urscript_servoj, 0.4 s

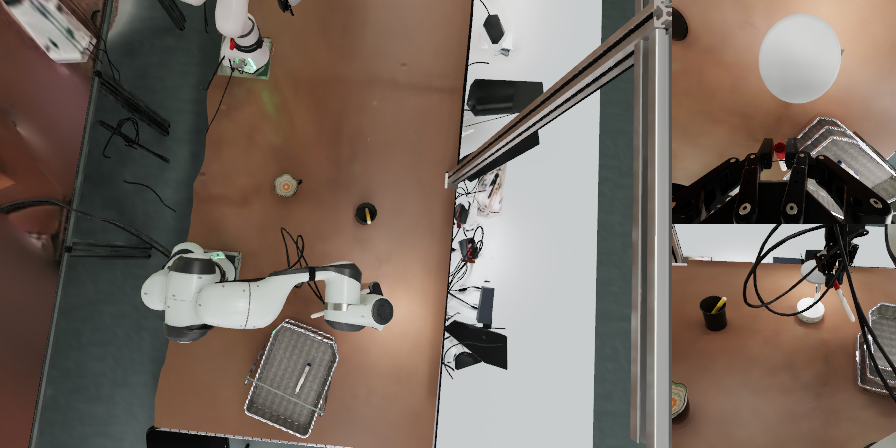R joints 1 11 -2 -102 -9 97 -22, 533 -44 275, -21 -12 -97, 44 -90 2, 15. Camera 498 129 1531, -1 10 -100, 99 11 0
servoj([0.0261, 0.1919, -0.0276, -1.7750, -0.1520, 1.6973, -0.3861])
rq_move(194)

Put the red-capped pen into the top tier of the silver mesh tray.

servoj([-0.0156, 0.1887, -0.0674, -1.7834, -0.2071, 1.6532, -0.4768])
rq_move(255)
